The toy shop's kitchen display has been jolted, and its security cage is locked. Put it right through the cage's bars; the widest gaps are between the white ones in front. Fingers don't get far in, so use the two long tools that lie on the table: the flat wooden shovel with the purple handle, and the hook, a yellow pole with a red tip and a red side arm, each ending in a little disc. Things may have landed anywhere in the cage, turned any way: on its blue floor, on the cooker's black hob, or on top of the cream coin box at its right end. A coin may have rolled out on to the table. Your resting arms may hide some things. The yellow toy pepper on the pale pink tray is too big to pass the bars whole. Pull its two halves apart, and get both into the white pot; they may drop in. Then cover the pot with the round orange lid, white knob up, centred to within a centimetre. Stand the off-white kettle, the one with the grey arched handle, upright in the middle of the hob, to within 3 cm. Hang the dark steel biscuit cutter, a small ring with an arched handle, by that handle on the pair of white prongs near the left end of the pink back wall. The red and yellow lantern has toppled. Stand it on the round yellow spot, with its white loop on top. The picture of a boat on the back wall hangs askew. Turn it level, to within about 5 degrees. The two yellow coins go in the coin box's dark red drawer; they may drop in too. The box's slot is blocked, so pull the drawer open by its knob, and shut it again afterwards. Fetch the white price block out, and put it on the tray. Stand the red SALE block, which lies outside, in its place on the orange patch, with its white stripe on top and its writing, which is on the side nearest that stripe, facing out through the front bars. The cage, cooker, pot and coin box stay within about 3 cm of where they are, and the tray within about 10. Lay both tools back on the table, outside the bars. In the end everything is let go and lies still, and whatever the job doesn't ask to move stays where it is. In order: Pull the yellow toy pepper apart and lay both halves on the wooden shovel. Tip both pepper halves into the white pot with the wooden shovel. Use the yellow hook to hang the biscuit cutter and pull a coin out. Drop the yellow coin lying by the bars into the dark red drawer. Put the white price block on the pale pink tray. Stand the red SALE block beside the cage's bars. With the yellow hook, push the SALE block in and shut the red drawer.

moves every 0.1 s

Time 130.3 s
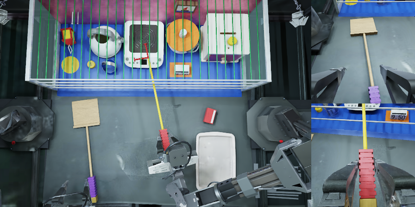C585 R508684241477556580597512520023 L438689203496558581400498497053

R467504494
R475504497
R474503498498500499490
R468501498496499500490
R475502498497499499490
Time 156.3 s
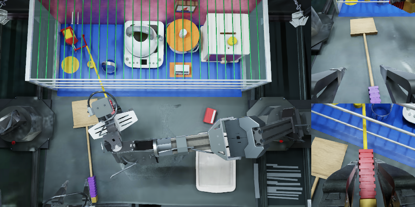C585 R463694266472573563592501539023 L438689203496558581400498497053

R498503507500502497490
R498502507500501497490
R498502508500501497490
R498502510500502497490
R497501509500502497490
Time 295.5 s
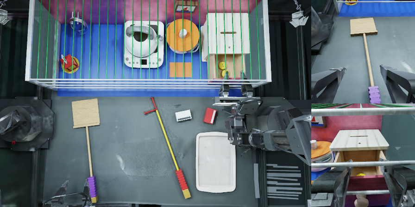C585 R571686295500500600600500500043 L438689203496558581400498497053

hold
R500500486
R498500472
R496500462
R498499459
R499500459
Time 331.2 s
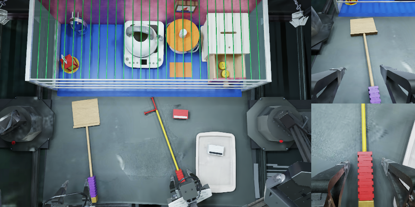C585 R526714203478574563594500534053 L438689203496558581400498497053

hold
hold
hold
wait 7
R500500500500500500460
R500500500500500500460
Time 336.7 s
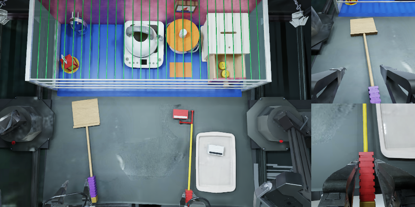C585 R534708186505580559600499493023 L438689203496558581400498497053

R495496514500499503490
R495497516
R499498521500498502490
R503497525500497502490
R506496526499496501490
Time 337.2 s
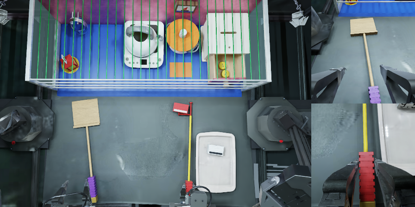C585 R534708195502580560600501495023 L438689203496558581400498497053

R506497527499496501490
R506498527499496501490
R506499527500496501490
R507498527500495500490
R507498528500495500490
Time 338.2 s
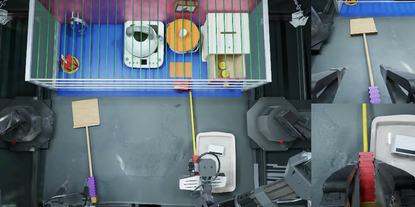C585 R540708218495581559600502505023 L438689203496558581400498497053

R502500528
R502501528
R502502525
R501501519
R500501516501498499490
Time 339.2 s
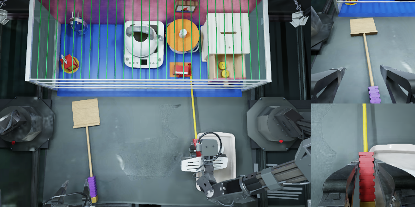C585 R541707232494581559600503506023 L438689203496558581400498497053

R500503506
R501506504502498497490
R501505503502498498490
R500505502
R500504502
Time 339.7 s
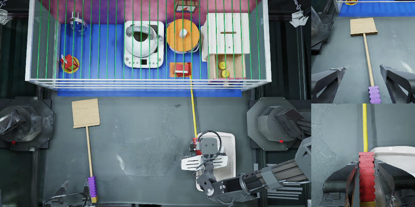C585 R541707233494580559600503506023 L438689203496558581400498497053

R501505502
R501505502
R501505502
R501504502
R501504502
R501504502
R501504502
R501504502
R501504501
R500504501
R500502500
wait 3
R498500490500501499490
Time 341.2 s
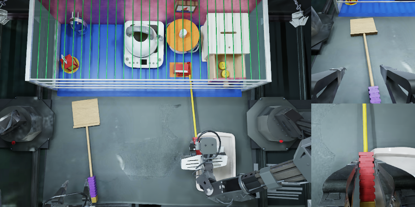C585 R541708234494580560600502507023 L438689203496558581400498497053

R497499480500503499490
R493497470499505500490
R492495464499506500490
R491495462500507501490
R490494461500508501490
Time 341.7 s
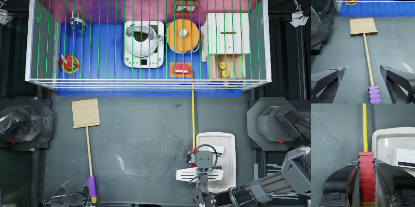C585 R539707222501579561600500498023 L438689203496558581400498497053

R489494460499509501490
R489493461499509501490
R496495469500510501490
R502497476500511501490
R510500488501511500490
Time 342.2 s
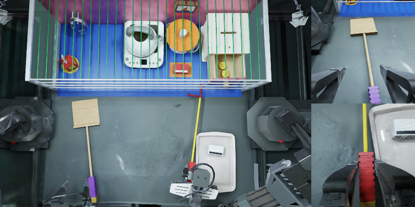C585 R537706211511578561599500483023 L438689203496558581400498497053

R516502497502511500490
R513499505501509501490
R510497509500507501490
R505495514499504501490
R500494516498502502490
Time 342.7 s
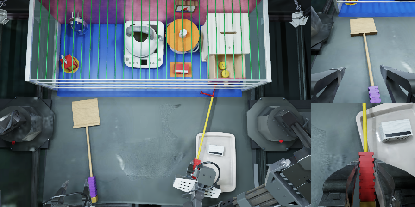C585 R541708214517577562596499474023 L438689203496558581400498497053

R498493519498501502490
R498493521
R498494524
R498494526
R498494527
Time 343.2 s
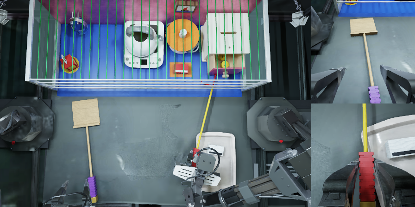C585 R541708225517577561596499473023 L438689203496558581400498497053

R498494527
R498495526
R498495523
R498495518
R499495514
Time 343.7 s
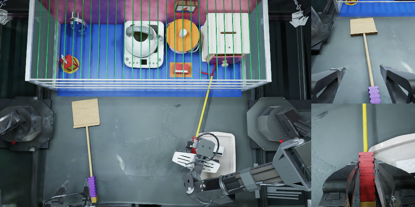C585 R541707235517577561596500473023 L438689203496558581400498497053

R499495512
R499496509
R499496508
R499496508
R499496509
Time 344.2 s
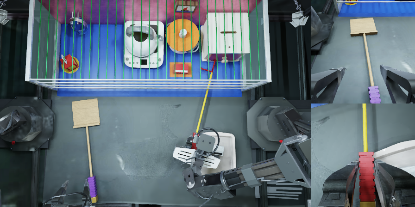C585 R541707238517578561596500473023 L438689203496558581400498497053

R498496509
R499497507
R499498505
R499498505
R499497505
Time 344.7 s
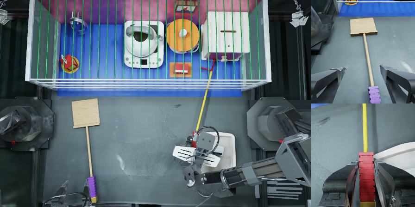C585 R541708238516578560596500474023 L438689203496558581400498497053

R499497505
R499497505
R499497505
R499497505
R499497505
R499496505
R499497504
R500498504
R499499504
R500499504
R499499504
R500499504
R500499504
R500499504
R500499504
R500499505
R499499504
R499499503
R496498489
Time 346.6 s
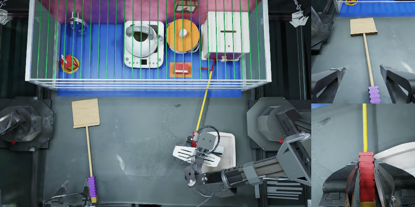C585 R541707238516578560596501473023 L438689203496558581400498497053

R493498475
R493499474
R493500463
R493500453498498500490
R494500453498497500490
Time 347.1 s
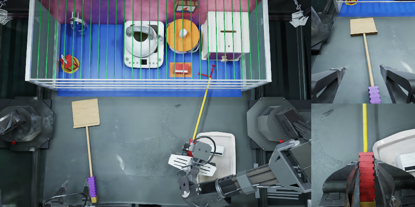C585 R537705230517577561596501472023 L438689203496558581400498497053

R494499450498497501490
R495499448497498501490
R496500452497498500490
R496499451497497500490
R495499449498497500490
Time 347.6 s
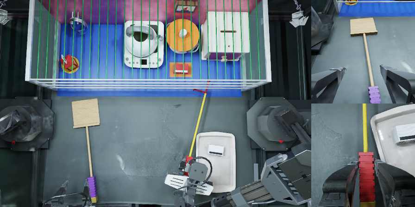C585 R533704215516578560596501474023 L438689203496558581400498497053

R497499453498497501490
R497504457499493500490
R495507461501489499490
R494511465503486499490
R496512467504485499490
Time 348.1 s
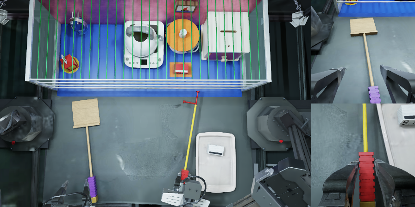C585 R530707204510576565599501484023 L438689203496558581400498497053

R497514470503486500490
R498514474501489500490
R500510479500492500490
R502509483499495500490
R504509485498497501490
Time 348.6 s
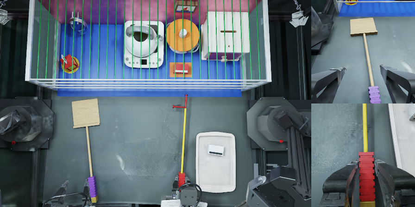C585 R528712201504573569600500494023 L438689203496558581400498497053

R505510485498497500490
R506510486498497500490
R507510487
R507509487
R507505487
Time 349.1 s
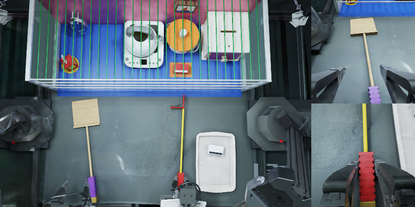C585 R527714200503573568600500495023 L438689203496558581400498497053

R507503487
R507503487
R507503487
R506502487
R506502487
R507503487
R506503487
R506502488
R506502488
R506503488
R506502488
R506502488
R506502488
R506502488
R506503488
R504502489
R502501493
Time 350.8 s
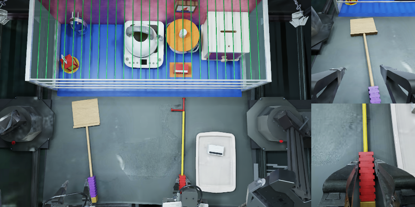C585 R529714198502573568600500497023 L438689203496558581400498497053

R501500496
R501501497
R501501497
R501501497
R501501497
R501501498
R501501497
R500500497
R500500498
R500501498
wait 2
R500500499499500500532
R500500499499500500532
R500500498499500500526
R499499500500500501507
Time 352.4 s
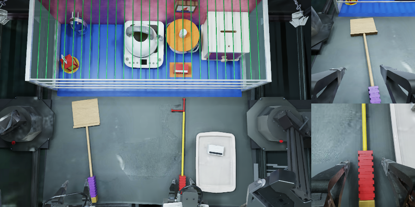C585 R529715197503574567600500496054 L438689203496558581400498497053

hold
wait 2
R498486500499500501500
R497471497498500502500
R499461499
R500455500
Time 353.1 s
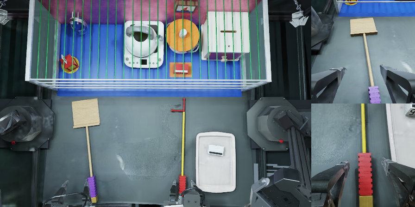C585 R529708197502574567600501496054 L438689203496558581400498497053

R507452507
R512449513500499500500
R513454514
R512461513
R507478509
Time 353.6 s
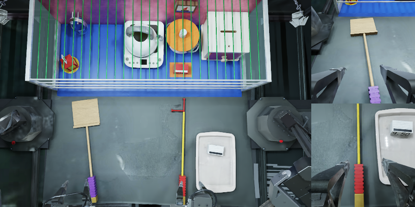C585 R533691201501574567600501496054 L438689203496558581400498497053

R504491506500500499500
R501497504
R501497503
R501497503
R501497503
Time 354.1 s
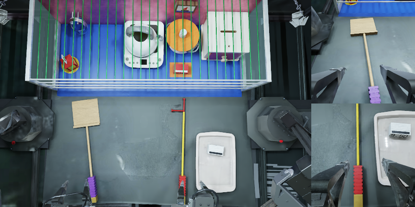C585 R534690201501574567600501497054 L438689203496558581400498497053

R501497503
R501497503
R501497503
R501497503
R501497503
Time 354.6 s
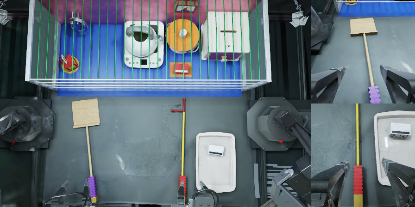C585 R534690201501574567600501497054 L438689203496558581400498497053

R500497503
R501497503
R500497503
R500497503
R501497503
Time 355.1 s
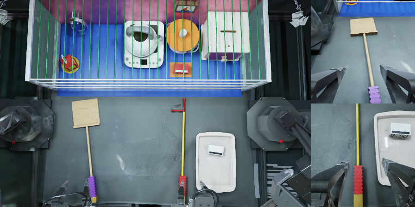C585 R534690201501574567600501497054 L438689203496558581400498497053

R501497503
R501497503
R501497503
R500497503
R501497503
R501497503
R500497503
R501497502
R500497503
R501497503
R500497503
R501497503
R501497503
done
